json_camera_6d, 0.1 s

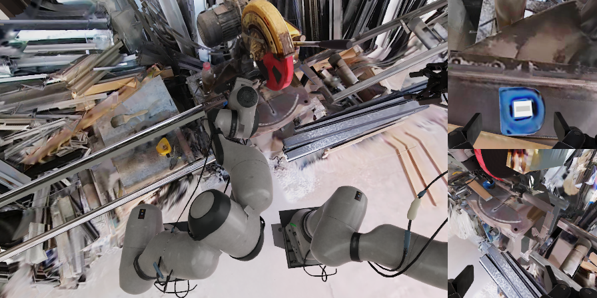R 633 -219 904, -64 -7 77, 41 -88 26, 89. L 39 -197 1176, -10 -9 99, 85 -52 4, 89. Camera 1195, -1 -29 -96
{"right": {"position": [0.633, -0.219, 0.904], "rotation": [-0.656, -0.478, -0.584, 0.407, -0.876, 0.259], "gripper": 0.089}, "left": {"position": [0.039, -0.197, 1.176], "rotation": [-0.511, -0.850, -0.132, 0.854, -0.519, 0.039], "gripper": 0.089}}

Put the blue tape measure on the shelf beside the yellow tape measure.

{"right": {"position": [0.632, -0.219, 0.904], "rotation": [-0.656, -0.478, -0.584, 0.408, -0.876, 0.259], "gripper": 0.089}, "left": {"position": [0.040, -0.206, 1.192], "rotation": [-0.498, -0.851, -0.167, 0.858, -0.512, 0.049], "gripper": 0.089}}
